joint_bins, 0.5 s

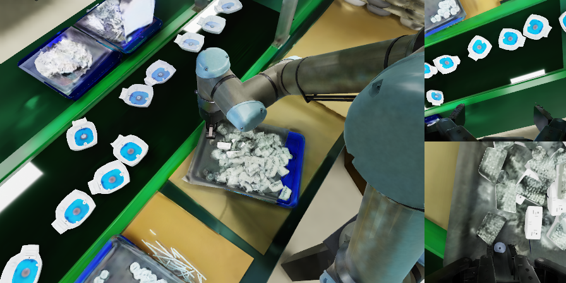R joints 91 -68 116 -139 -90 -50, 519 -241 23, 1 0 -100, -79 62 -1, 21. L joints 73 -126 114 -105 -82 -14, 377 448 423, 46 1 -89, 1 100 2, 88. Camera 153 2 776, 39 -26 -88, -55 -83 0

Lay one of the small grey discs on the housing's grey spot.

128 128 128 128 128 128 54 128 128 128 128 128 128 255
